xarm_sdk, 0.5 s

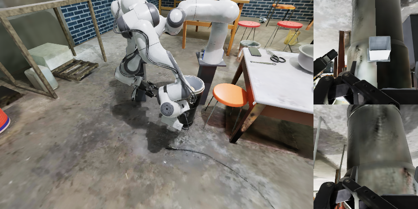R 375 68 266, -67 28 -69, -44 -90 6, 88. L 255 -99 320, -7 84 -53, -100 -8 1, 87. Camera 1082 -33 984, -72 -7 -69, -9 100 0
right.set_servo_cartesian([374.9, 67.7, 266.4, 174.7, 46.2, -29.7])
right.set_gripper_position(850)
left.set_servo_cartesian([255.2, -99.3, 320.4, 179.0, 57.8, -86.4])
left.set_gripper_position(845)

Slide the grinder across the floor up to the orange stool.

right.set_servo_cartesian([380.5, 57.3, 265.0, 174.0, 46.1, -29.6])
left.set_servo_cartesian([259.8, -104.9, 319.6, 182.3, 58.1, -82.6])
left.set_gripper_position(846)
